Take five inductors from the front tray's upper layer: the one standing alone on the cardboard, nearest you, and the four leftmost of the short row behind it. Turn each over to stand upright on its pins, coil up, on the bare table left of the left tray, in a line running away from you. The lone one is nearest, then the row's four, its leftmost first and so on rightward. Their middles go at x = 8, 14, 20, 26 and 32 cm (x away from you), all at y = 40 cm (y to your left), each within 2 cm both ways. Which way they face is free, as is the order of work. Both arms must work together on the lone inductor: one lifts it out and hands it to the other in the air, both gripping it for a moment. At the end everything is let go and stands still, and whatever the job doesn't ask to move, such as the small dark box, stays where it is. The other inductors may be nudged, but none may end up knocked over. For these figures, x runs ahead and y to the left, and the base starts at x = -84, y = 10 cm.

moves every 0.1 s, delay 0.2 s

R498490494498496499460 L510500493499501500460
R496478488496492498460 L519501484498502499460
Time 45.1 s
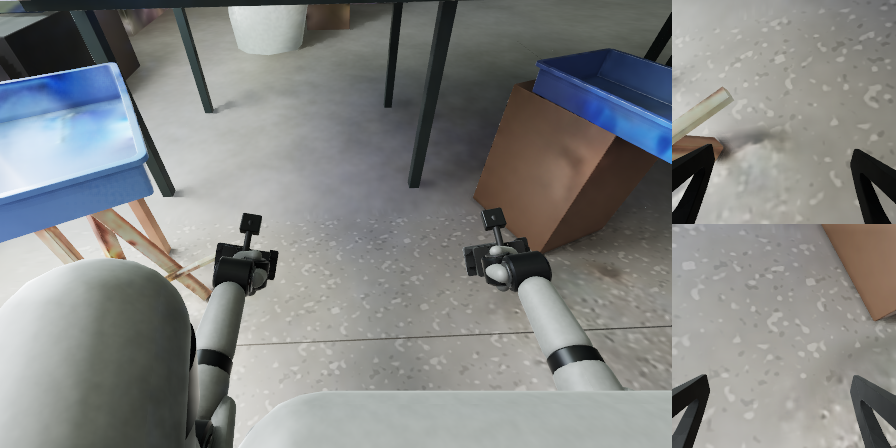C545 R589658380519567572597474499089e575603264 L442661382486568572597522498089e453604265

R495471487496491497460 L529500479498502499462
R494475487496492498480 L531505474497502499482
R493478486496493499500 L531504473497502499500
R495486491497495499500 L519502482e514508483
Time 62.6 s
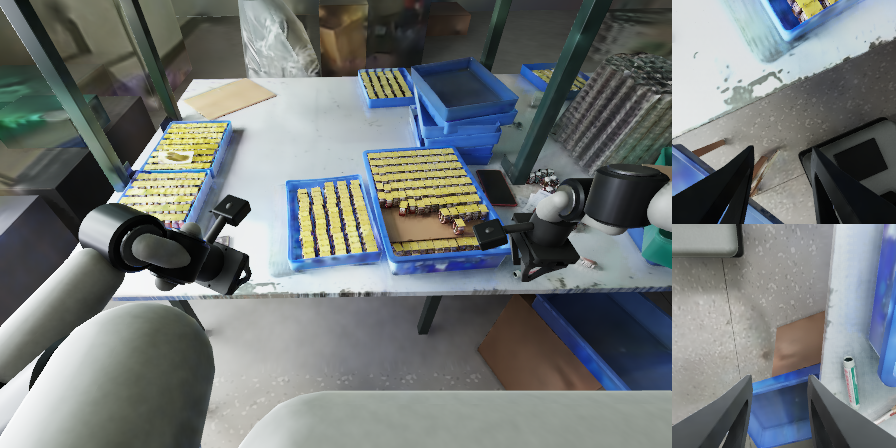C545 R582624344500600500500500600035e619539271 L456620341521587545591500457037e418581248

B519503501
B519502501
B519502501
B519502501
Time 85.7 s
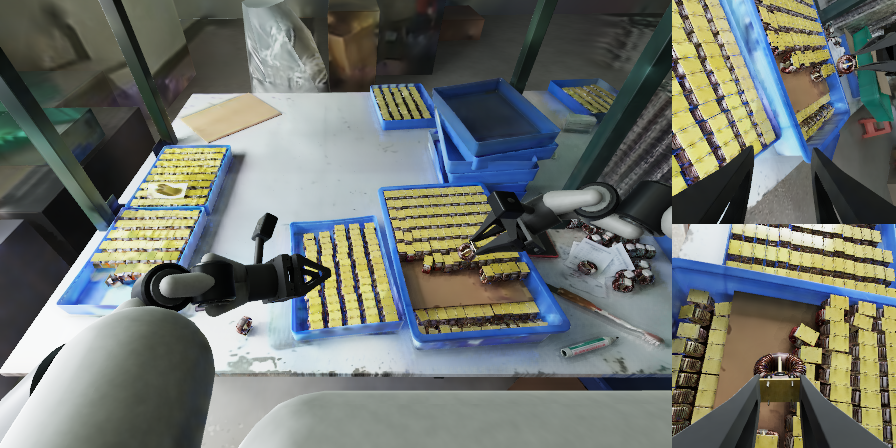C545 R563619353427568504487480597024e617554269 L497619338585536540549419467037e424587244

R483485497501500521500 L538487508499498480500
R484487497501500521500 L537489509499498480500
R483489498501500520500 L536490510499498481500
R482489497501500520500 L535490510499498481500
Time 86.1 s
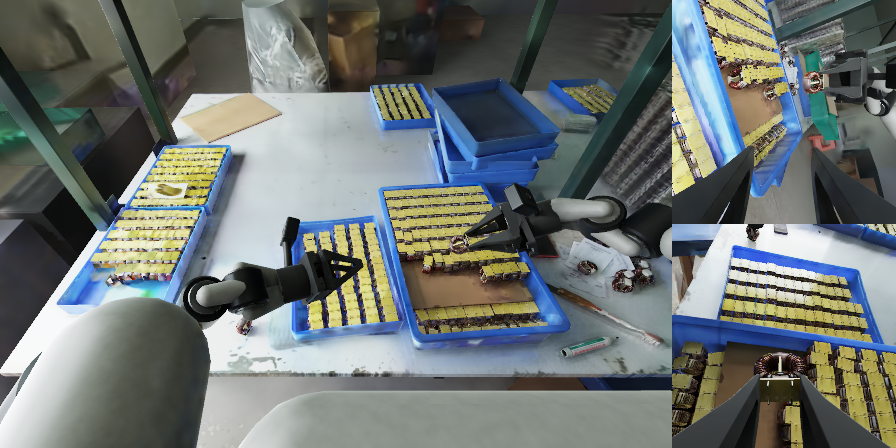C545 R557614352411545506494476597024e616560268 L512616340590513541526408472037e433595246

R483490498501500519500 L533490510499498482500
R486492499501500517500 L528491509499499485500
R489494500500500514500 L522492508500499487500
R494494500500500508500 L512492507501499492500
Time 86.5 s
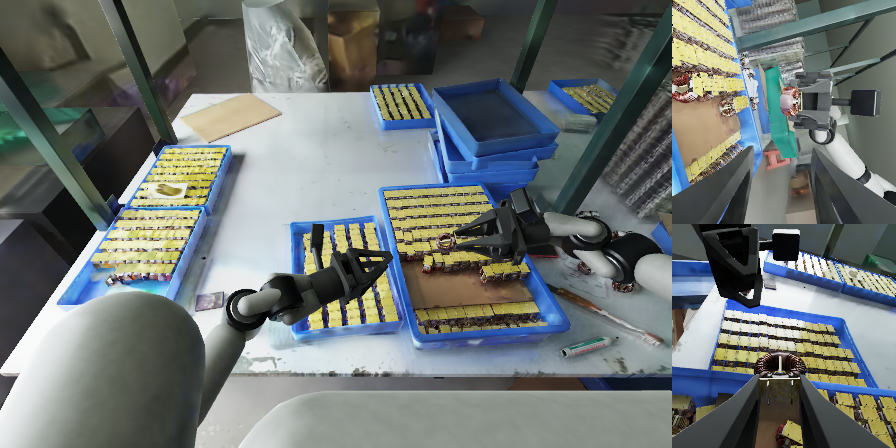C545 R551612351403524506500475597024e613568268 L523615343590496543507403476037e442601247

R495494501501500506500 L510494506501499497500
R496493501502501507500 L511494506
R495493502501501507500 L512495505
R496497500500500506500 L509497505
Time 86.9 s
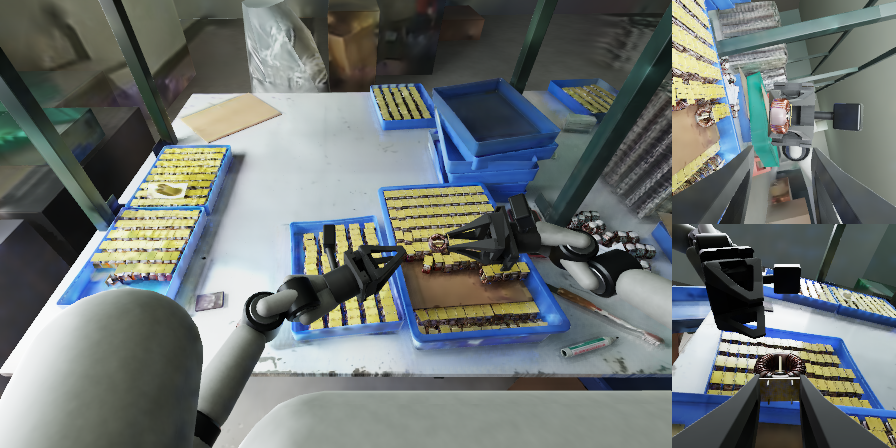C545 R548611350401511506503474597024e610574267 L530613345589487543498403476037e447604249

R498496500501500505500 L507498505
R498494501501500505500 L507498504
R498494501501500505500 L507497504
R498494502501500505500 L508497504
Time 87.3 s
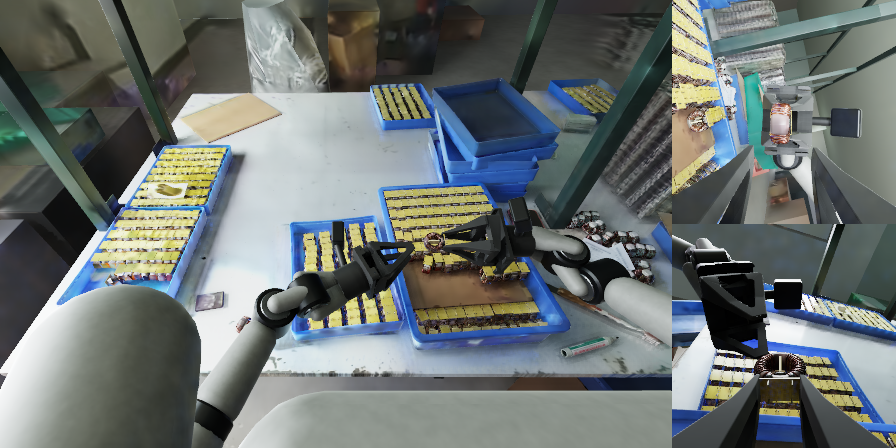C545 R546611349400504506505475597024e608577267 L533613346589487544498403476037e449604251

R499496501501500503500 L505498503
R501496502 L502498503
R502495502 L500499502
R502495502 L500498502
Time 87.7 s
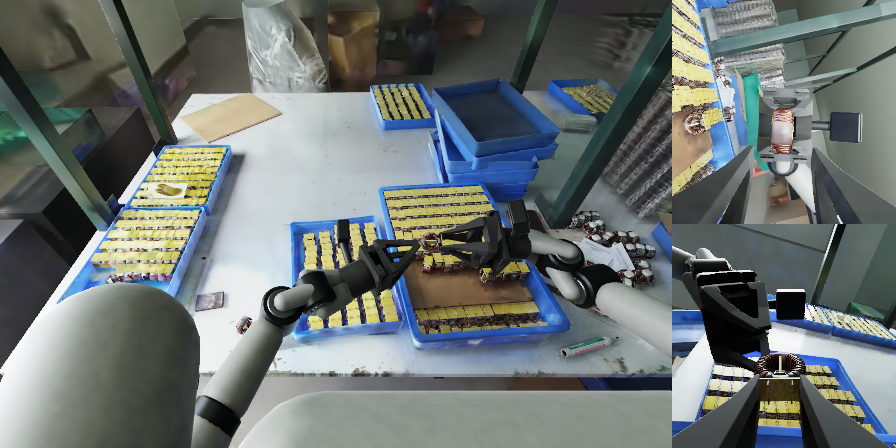C545 R545611349400501506505475597024e607578267 L535613347589487544498403476037e451605252

R502495502 L500498501
R501496502 L500498501
R500497501
R500498500
R500498501
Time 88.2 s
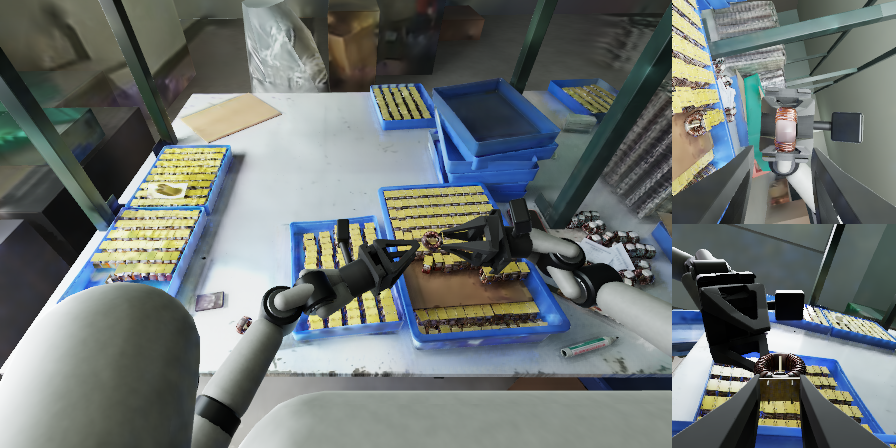C545 R545610350400500506506474596024e607578267 L534613347589487544499403475037e451605253

hold
L507498504
L514497508
L517495510
L515495510
L511497507
L508499504
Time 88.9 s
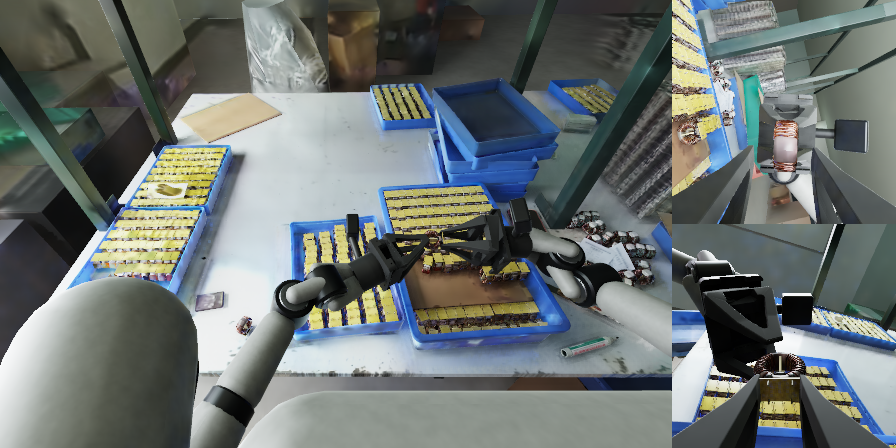C545 R545610350400500506506474596024e607579267 L540611350589487544499403475037e454605255

L503500502500500500495
L501500501500500500495
L500500500500500500490
L501500500499500500490
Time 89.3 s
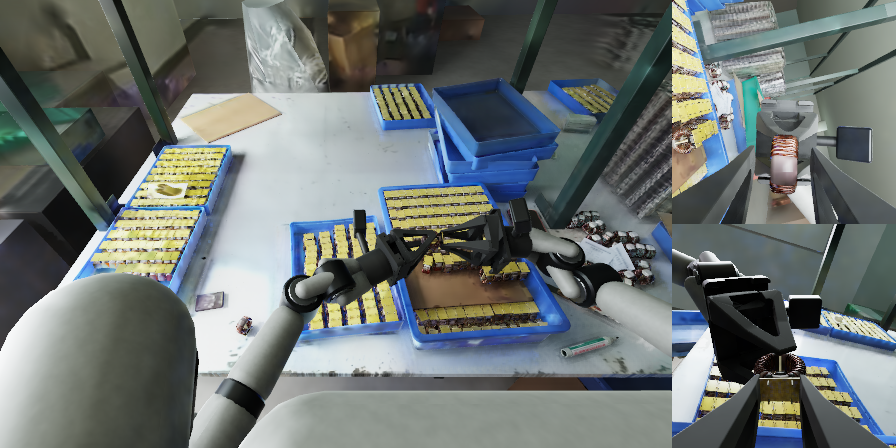C545 R545610350400500506506474596024e607579267 L542611351589487544498403475032e456605257

L501500500499500500490
L501500500500501500490
R501499500500500500514 L500500500500501500490
R500499499500500500512 L499500500500500500492
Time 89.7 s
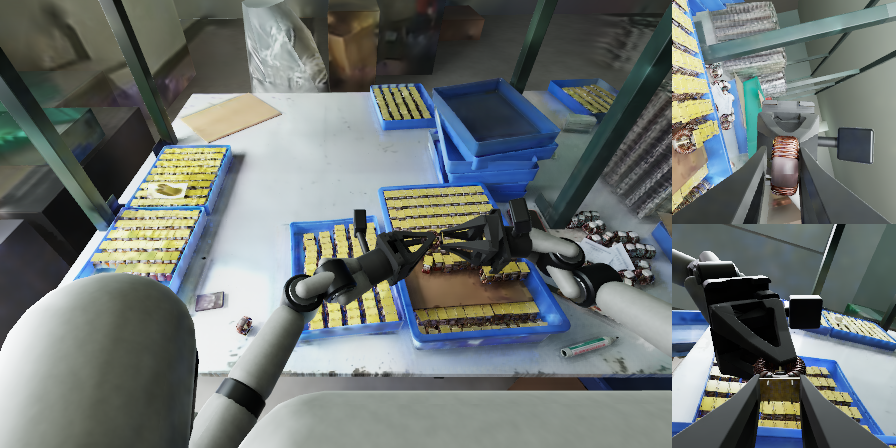C545 R545611350400500506506474596024e607579267 L542611351589488544499403475017e456605257

R500499499500500500509 L499500500499500500492
R502499500 L499498499500500500495
R507500500499501493500 L494499500501501508495
R512501500497502485500 L488500500502502516505
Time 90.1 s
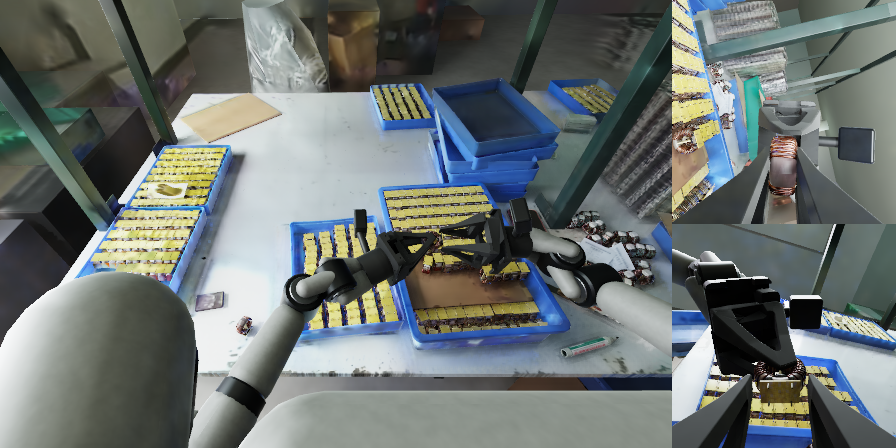C545 R545610350400500506506474596035e608577267 L543611352589488544499403475015e455605258

R516504498497502480500 L476499500504502520500
R518501499498501480500 L466497503505502520500
R517503499497501482500 L462501501503502519500
R515504499497502484500 L462501500502502517500
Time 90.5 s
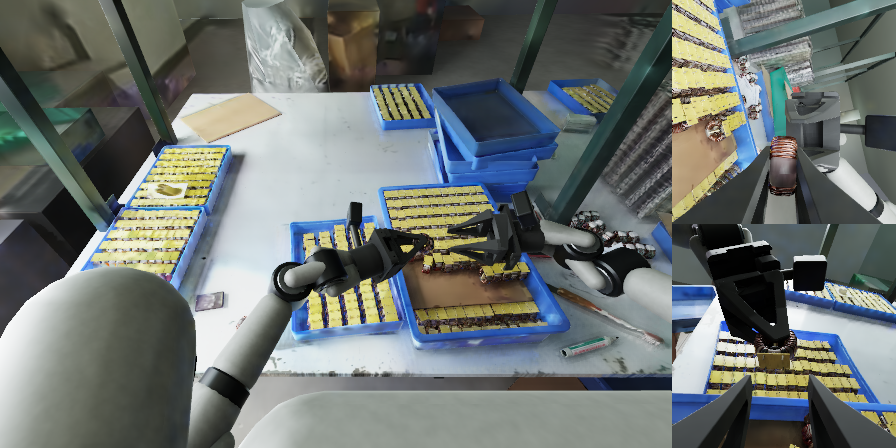C545 R551611350403521509503477597035e614569266 L535613351591508541521407472015e449602259

R511503499498501487500 L467500500502501513500
R511504499498501487500 L467501499502501513500
R513504500498501486500 L465501498502502515500
R512503500498501487500 L467501499502501514500
